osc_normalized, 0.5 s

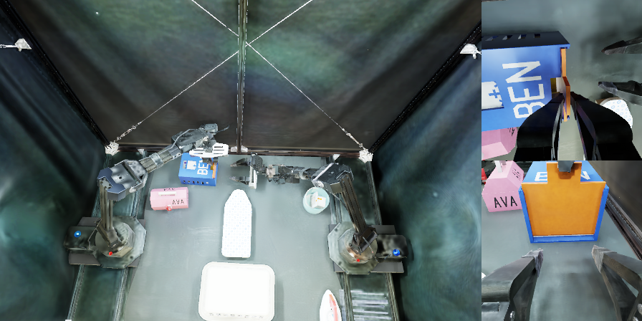R 308 27 46, 5 98 -18, 100 -5 0, 52. L 311 106 117, 1 -13 -99, -3 -99 13, 4. Camera -220 6 1255, 43 -1 -90, 2 -100 2

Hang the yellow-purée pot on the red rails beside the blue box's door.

[0.000, 0.000, 0.000, 0.000, 0.000, 0.000, -0.72, -0.005, -0.004, -0.068, 0.000, 0.000, 0.000, 1.00]
